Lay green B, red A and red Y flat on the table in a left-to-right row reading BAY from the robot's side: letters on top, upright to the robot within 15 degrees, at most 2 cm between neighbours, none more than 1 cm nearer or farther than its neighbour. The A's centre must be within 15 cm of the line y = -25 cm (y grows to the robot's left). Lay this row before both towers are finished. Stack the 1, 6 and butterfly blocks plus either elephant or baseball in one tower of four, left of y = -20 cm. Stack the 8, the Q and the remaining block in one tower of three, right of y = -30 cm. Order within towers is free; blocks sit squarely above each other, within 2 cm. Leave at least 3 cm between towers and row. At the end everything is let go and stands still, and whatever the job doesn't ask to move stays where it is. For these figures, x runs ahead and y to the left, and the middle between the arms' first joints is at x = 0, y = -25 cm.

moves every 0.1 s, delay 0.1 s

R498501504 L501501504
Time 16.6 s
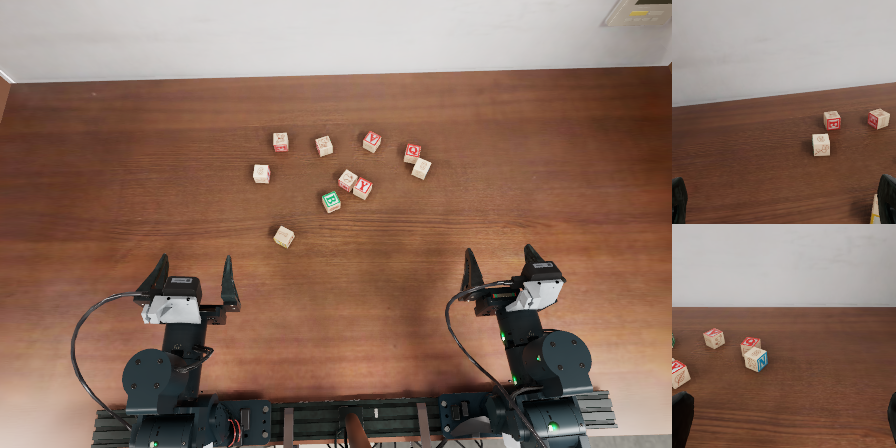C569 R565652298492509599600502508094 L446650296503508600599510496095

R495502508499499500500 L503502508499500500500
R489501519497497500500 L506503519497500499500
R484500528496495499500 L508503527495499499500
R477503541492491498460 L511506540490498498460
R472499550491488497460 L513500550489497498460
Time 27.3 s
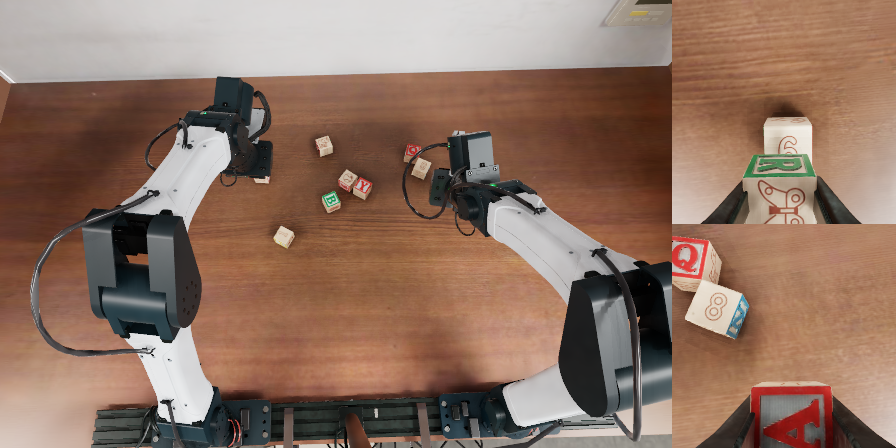C569 R561681339512582556598500479029 L459683350505595530600498491029

R519522494503516499490 L503490503504499499490
R514521494500510498490 L503490502503499499490
R510510496500506498490 L503490502503499499490
R509501499501504498490 L502490502503499500490
R508498499501503498490 L502490502503499500490
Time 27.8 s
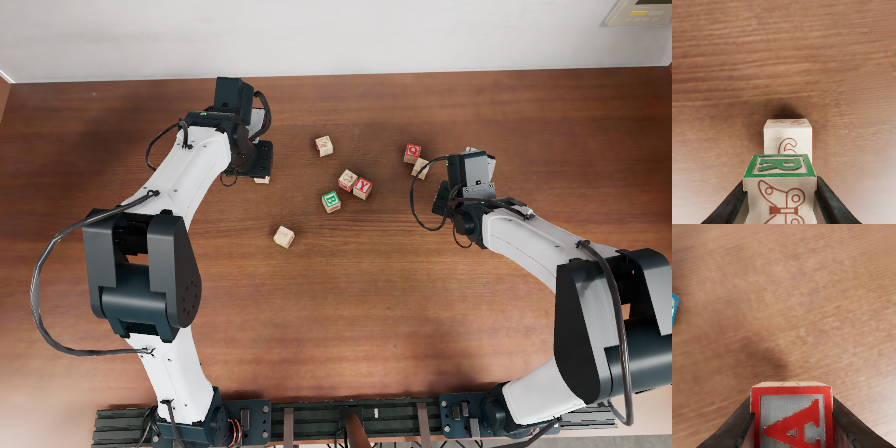C569 R564688338518581555595500468029 L460683350505595530600498491029

R507498499501503499490 L502490502503499499490
R507498499501503499490 L501491502
R507498499501503498490 L500492501
R506498499 L500496500
R505498500
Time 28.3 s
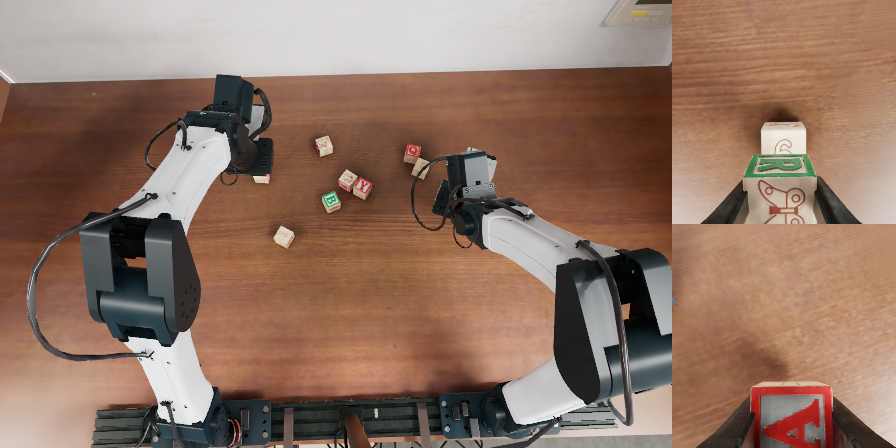C569 R565688337520581555594499467029 L460680351505594533600497492029

R503497500
R502497500
R501498500
R500498501
R500497501
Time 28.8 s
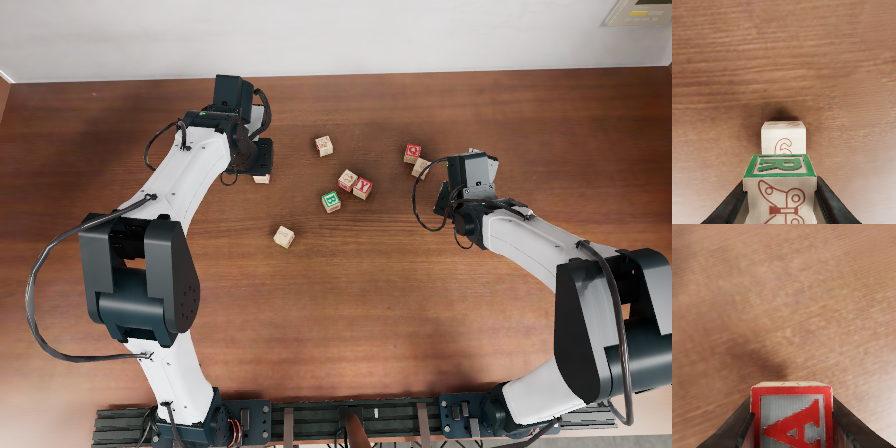C569 R566688337521581555594499465029 L460680351505594533600497492029

R500497501
R500497501
R499497501
R499497501
R499497501
R499498501
R499503504 L501505503
R499508507502499501490 L502510506
R500513507 L502515506
R501521503 L502520506
R500526498495499499490 L502523504
R499525496495499499490 L502524501497500501490
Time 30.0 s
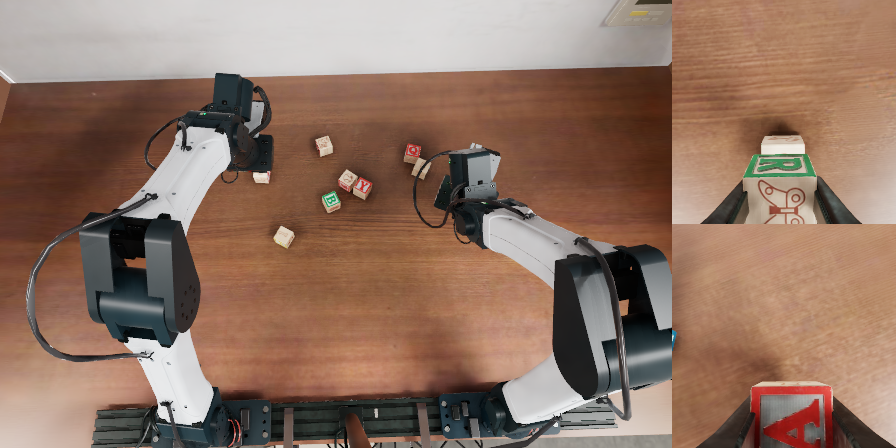C569 R566687341521577560594502465029 L460680353506593536600497492029

R499519496496498499490 L502520501497500501490
R499517495495498499490 L501517498496500501490
R499516495495498499490 L500517497496500501490
R499515495495499499490 L500517498496500501490
R499515495495499499490 L500517497496500501490
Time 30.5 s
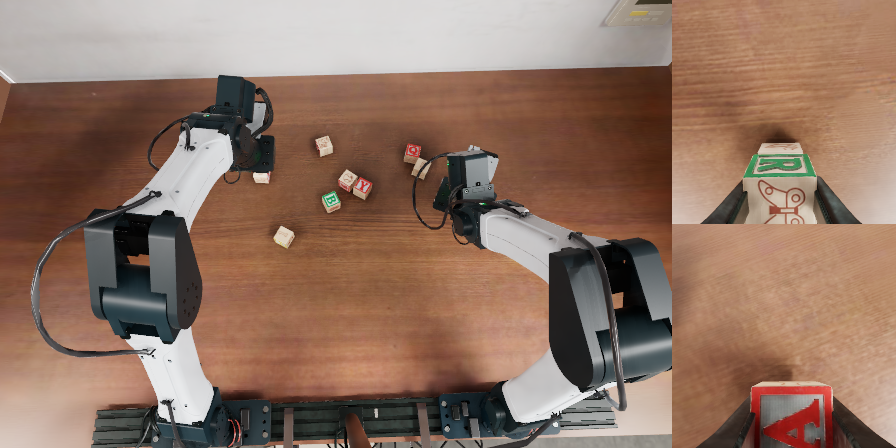C569 R566689341521577560594502465029 L461682354506593536600497492029

R499515495495499499490 L500514498496500501490
R499511496496499499526 L500508499498500500526
R499506498498499500526 L500502500499500500526
R500503499499499500521 L500499500500500500521
hold
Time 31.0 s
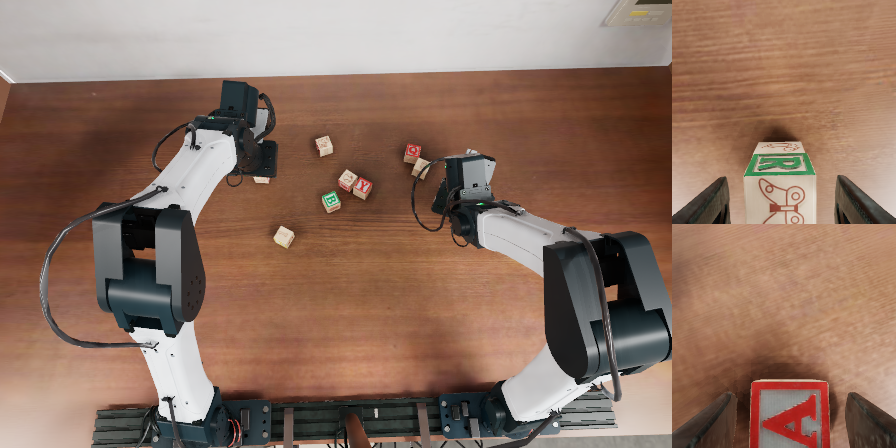C569 R566693340522579557594500465053 L461686353505594533600497492054

hold
hold
hold
R498488505503500501500 L500488505503500500500
R497475510506500502500 L501478509506500499500
R496460512509498502500 L501470507506500499500
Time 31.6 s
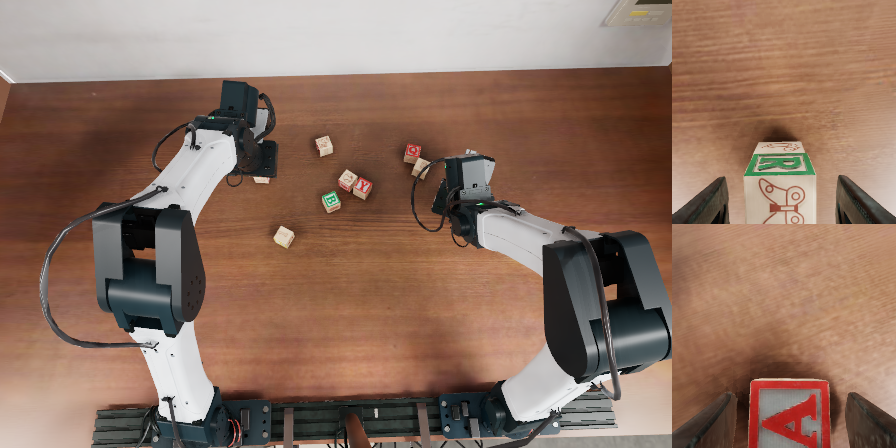C569 R566693340522580556594499465053 L461686353505594533600497492054

R494443515512497503500 L501463505507500499500
R482430518510487503500 L500456500507504499500
R472427520505478502500 L500450497507508499500
R458442519499468501500 L501455490505517500500
R448458517496461501500 L501464486504525500500
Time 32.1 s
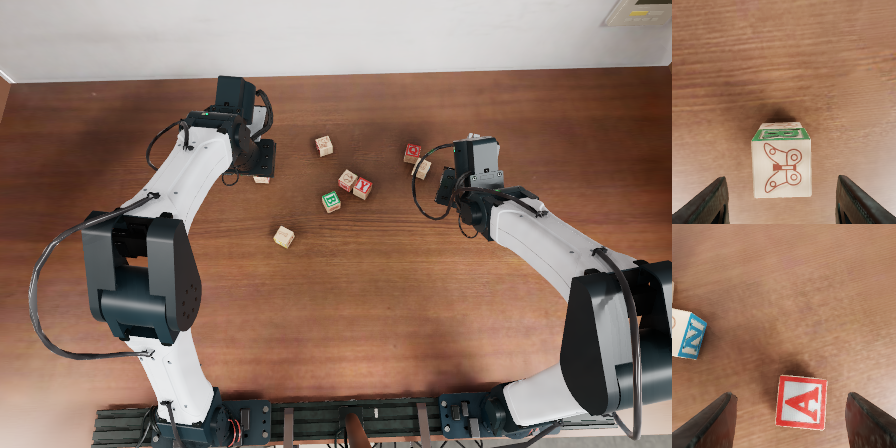C569 R563679341514580558597500477053 L461680350505595532599498488054

R440471513495455500500 L503474481503533499500
R438480511495452500500 L504483475502537499500
R438488508495450499500 L506491474501538499500
R438489507495450499500 L509494477502538498500
R437489508497450498500 L510494480503535498500
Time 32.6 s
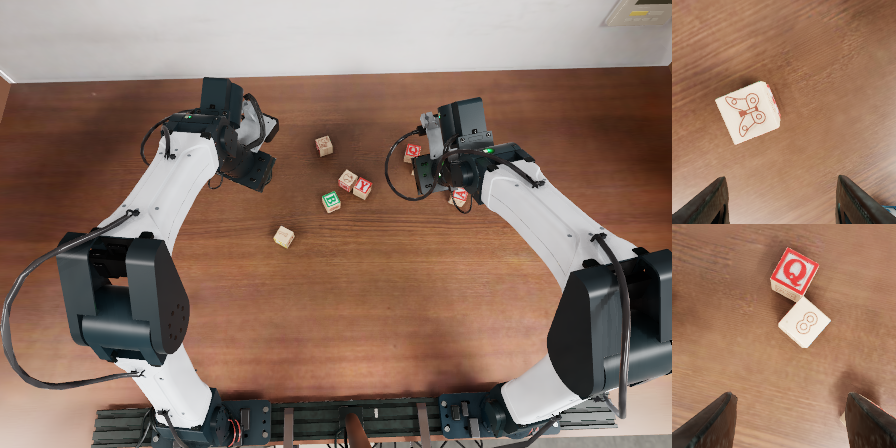C569 R544672344487588545595499530053 L462676343516595526588498453054

R436490508498450498500 L509493481504531498500
R436495507500454498500 L507492482504525497500
R437499507501458498500 L506492483503521497500
R454514502500468499500 L504492487502515497500
R470526498499477499500 L502493489502511497500
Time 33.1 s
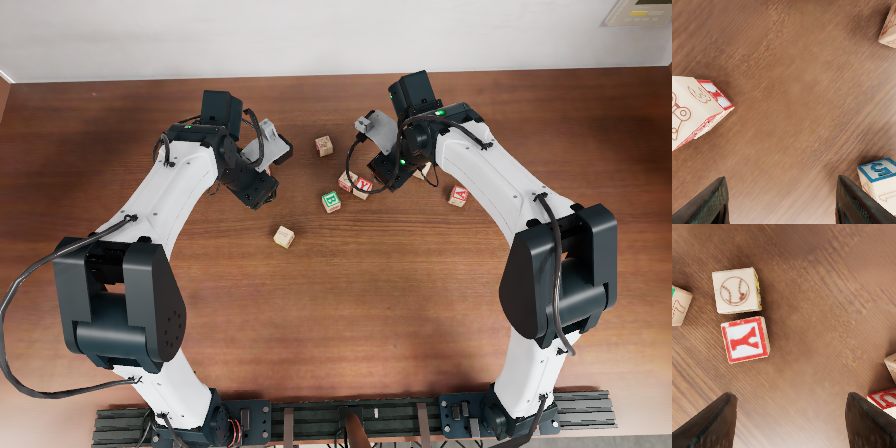C569 R522675345472593524564499577053 L465678336524595518568497427054

R486528494498486500500 L501492493502507497500
R492524494498492501500 L501491495502504497500
R493513493499495501500 L500489497503503497500
R493508494499497502500 L500489497503502497500
R492503497499498502500 L500489497503502497500
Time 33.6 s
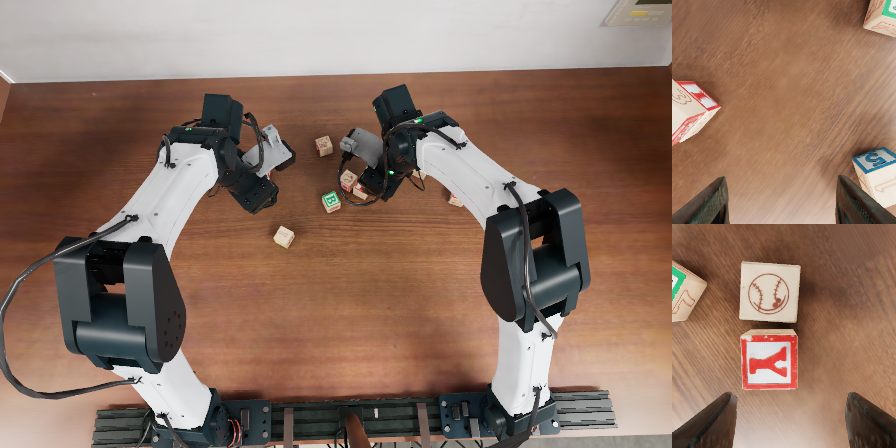C569 R520684343472594518553500585053 L465679335525596516564496423054

R492501497499498502500 L500488497503501497500
R492501497499498502500 L500489499503501497500
R492500497500498502500 L500494500
R493500498
R495500499
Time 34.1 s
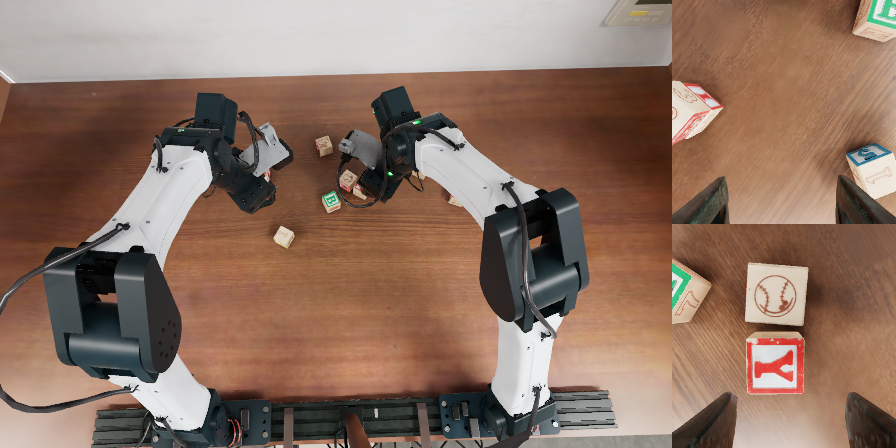C569 R518685342471594517551501586053 L466676334528594518563497422054

R498500499
hold
hold
hold
hold
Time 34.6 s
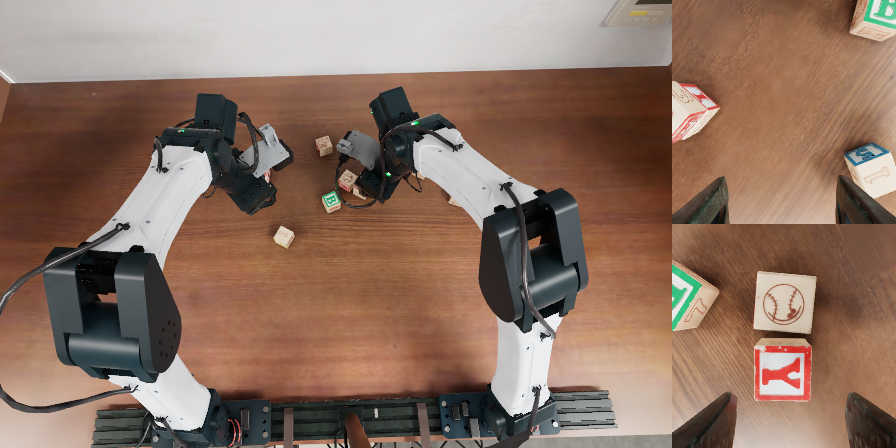C569 R518685342470594517551501586053 L466676334528594518563496422054

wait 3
R497506501
R495512502
R493518502
R495522501
R497520501498500499500
R498516501
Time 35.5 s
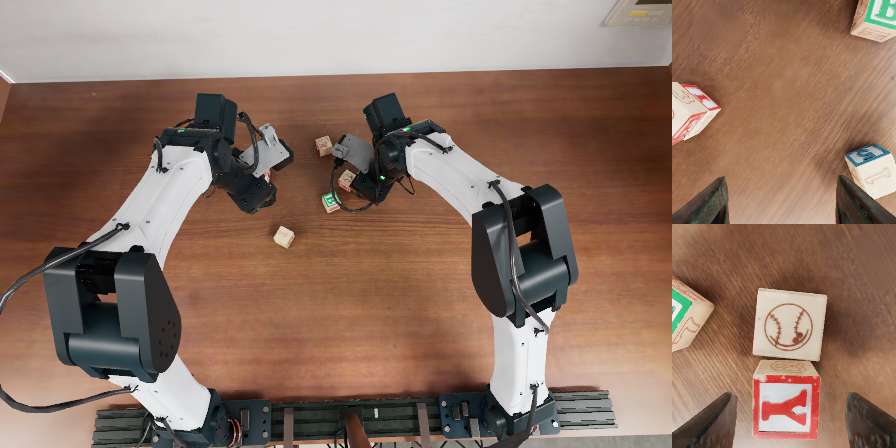C569 R515690343469594517550500587053 L466676334528594518563496422054

R499511501
R498508501
R499505501
R500504500
R501503500
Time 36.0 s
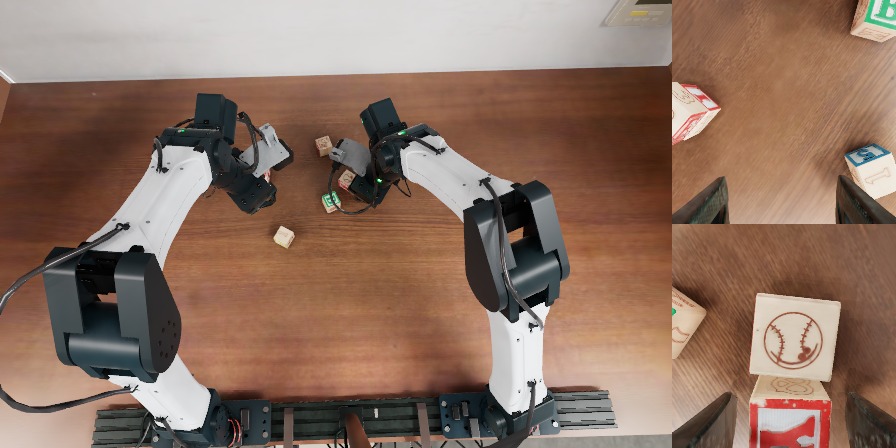C569 R514693344469594516549501587054 L466676334528594518563496422054

R501502501
R501502500
R501502500
R501502501499501500460
R501502500499501500460
R501501501499501500468
R501500501500501500471
